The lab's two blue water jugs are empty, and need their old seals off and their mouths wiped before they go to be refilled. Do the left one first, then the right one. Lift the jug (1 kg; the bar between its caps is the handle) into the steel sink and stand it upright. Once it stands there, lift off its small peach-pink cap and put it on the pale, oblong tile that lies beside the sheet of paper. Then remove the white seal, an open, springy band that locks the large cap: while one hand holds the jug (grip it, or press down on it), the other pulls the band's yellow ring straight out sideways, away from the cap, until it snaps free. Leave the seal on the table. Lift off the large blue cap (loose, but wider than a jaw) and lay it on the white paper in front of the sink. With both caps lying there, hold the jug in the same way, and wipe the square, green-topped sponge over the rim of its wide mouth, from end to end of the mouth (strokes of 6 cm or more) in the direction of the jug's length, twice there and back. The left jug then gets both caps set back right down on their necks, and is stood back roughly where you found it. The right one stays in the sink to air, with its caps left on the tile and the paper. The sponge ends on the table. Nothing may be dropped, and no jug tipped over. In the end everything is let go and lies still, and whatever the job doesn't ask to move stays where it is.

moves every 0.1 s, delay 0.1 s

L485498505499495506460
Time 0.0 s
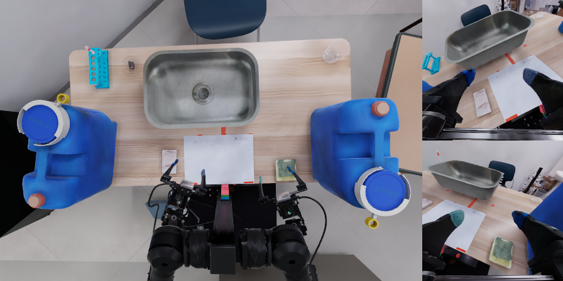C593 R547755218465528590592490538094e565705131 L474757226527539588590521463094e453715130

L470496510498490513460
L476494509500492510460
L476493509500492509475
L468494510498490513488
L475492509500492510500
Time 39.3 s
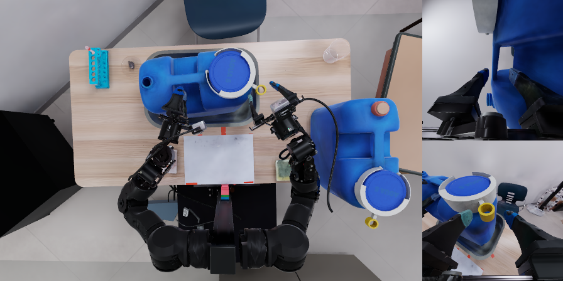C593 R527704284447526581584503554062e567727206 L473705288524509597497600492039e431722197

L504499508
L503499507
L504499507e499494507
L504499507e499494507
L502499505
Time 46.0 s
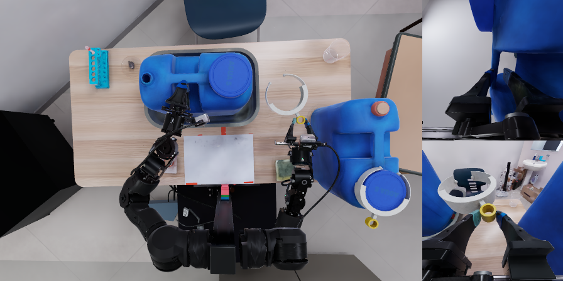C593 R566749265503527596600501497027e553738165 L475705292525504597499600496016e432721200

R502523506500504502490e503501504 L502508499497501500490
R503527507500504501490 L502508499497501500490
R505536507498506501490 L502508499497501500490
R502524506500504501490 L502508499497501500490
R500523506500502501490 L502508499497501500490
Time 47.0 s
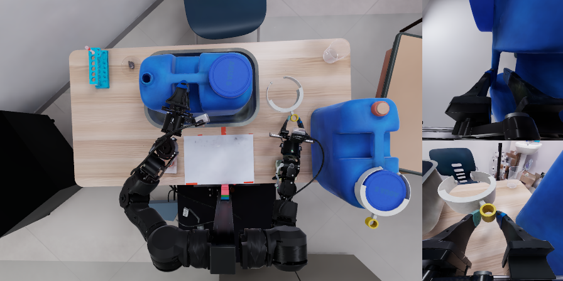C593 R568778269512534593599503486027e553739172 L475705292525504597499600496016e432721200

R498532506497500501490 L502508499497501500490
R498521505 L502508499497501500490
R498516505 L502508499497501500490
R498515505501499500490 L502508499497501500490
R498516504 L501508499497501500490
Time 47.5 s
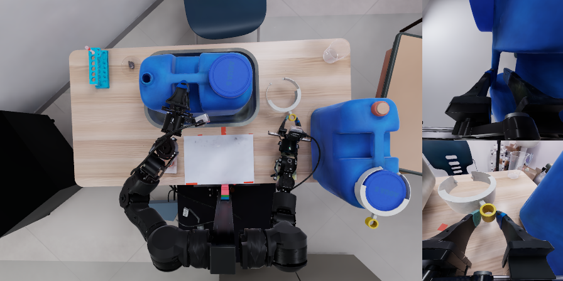C593 R569790269513538591599502485027e553739179 L475705292525504597499600496016e432721200

R498512504 L502508499497501500490
R498508505 L501508499497501500490
R497504505 L502508499497501500490
R497503505 L501508499497500500490
R498503505 L501508499497500500490
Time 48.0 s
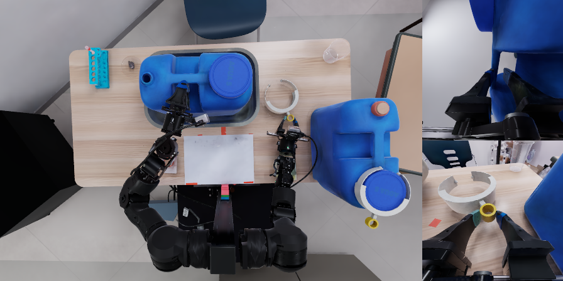C593 R569796269513539591599502485027e552739183 L475705292525504597499600496016e432721200

R498504505 L501508499497500500490
R498504505 L501508500497501500490
R498502505 L501508500497501500490
R498498505 L501508500497500500490
R498496505 L501508500497500500490
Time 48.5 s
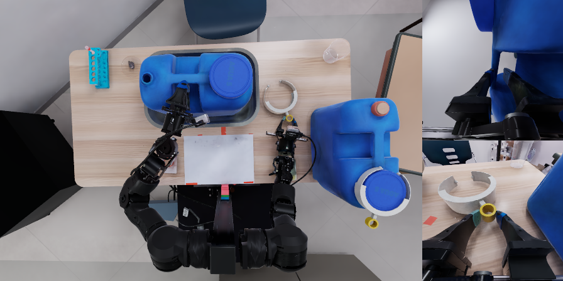C593 R569799269513539591599503485027e552739187 L475705292525504597499600496016e432721200

R498496505 L501508500497500500490
R498496505 L501507500497500500490
R498496505 L501507500497500500490
R498496504 L501508500497500500490
R499498502 L501507500497500500490
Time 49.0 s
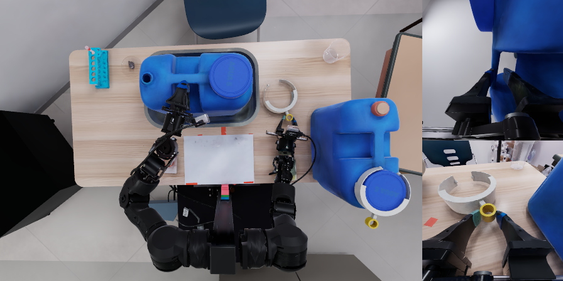C593 R568799270513538592599503485027e552739187 L475705292525504597499600496016e432721200

L501507500497500500490
L501508500497500500490
L501508500497500500490
L501507500497500500490
L501508500497500500490
L501508500497500500490
R500500500500500500540 L501508500497500500527
R500500500500500500540 L501508500497500500527
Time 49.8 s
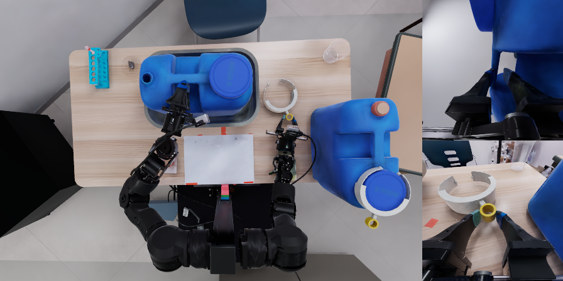C593 R568798270513537592599503485033e552739188 L475706292525505597499600495021e432721200

R500500500499500500540 L502505499498501501521
R500500500499500500520 L506497498
R500500499500500500506 L506495498
L505495498
L505495498
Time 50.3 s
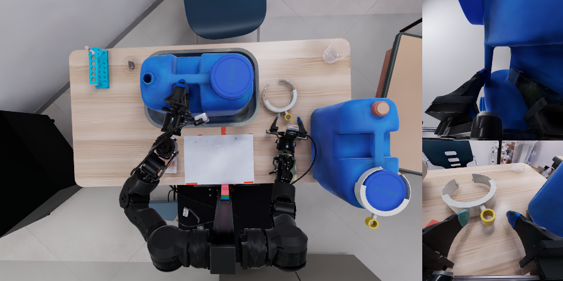C593 R568798271512537592599503485073e552739186 L474709293523509597498600492043e431721199

L505496498
R499487494 L501489488
R498473489 L497482478
R499474491 L494482482
R498472495502499500500 L493486478501500497500
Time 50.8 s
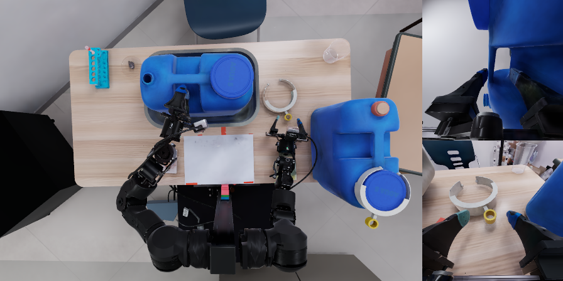C593 R567793268511538592599502488073e553739180 L474706287526509596498600491043e429721197

R496468496500497501500 L492489470499500496500
R497467497501497501500 L491488470499500497500
R495467505501494500500 L497488482497501494500
R492467511500490501500 L501489491494502491500
R491463515501488501500e520496502 L503487495494502490500e495490505
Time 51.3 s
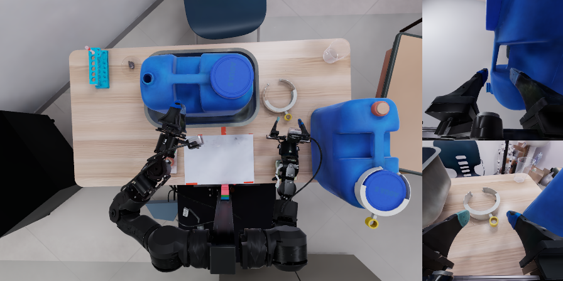C593 R564779267503540592600504495073e554739172 L473704276528515595505598483043e424719190

R490463516501488500500e520496506 L503485496494502491500e493487507
R488463516501487500500 L503485497495502492500
R486461518502487501500 L504485497494502491500
R494474512502493500500 L501488499497500494500
R494474511502493500500 L502487500498501493500e495488506
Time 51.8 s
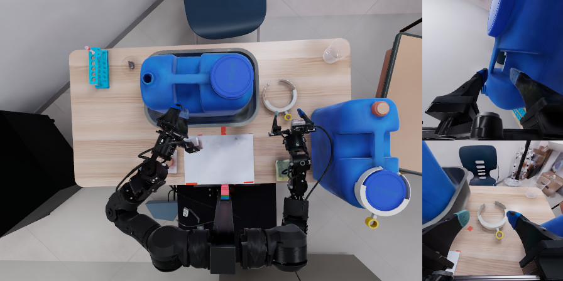C593 R559762275484539591599505515073e563737175 L475700274535523591519593469043e423715193

R489472511500491501500 L505489500495502491500e493485506
R488461516502489500500 L502488501494501492500
R493472511502493500500 L500491502497500495500
R493474509502493500500 L501492502497500494500
R489471509500490500500 L504492502493501491500e498491507
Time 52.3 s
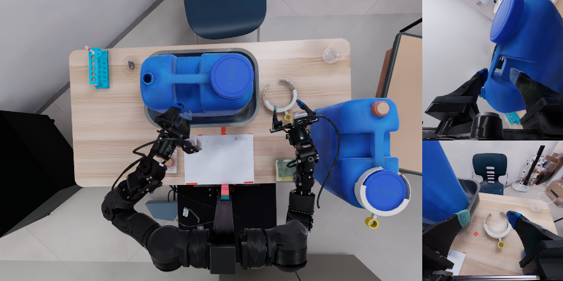C593 R555752278471540587596507528073e566736181 L477698273542527587527587459043e422712196

R487460513502489500500 L504490503493501490500e498489509
R492472510502493500500 L500492503497500495500
R491475507502493500500 L500494504496500495500
R488472506500490500500 L502494504493501492500
R487461509502488500500 L503493505492501491500
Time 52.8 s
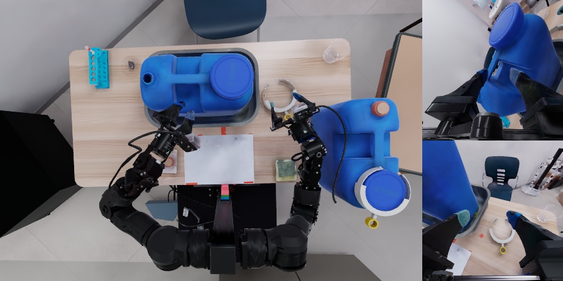C593 R549738282456540580589509545073e569733190 L480696274549533581537576447043e422708199

R494473507502493499500 L503494504496500494500e499492505
R493476505502493499500 L503494505496500494500e499491505
R488474504500489500500 L503496505493501492500
R486463506502488500500e514480523 L502494507492501491500
R487463505502488499500e515478522 L505495507491502491500
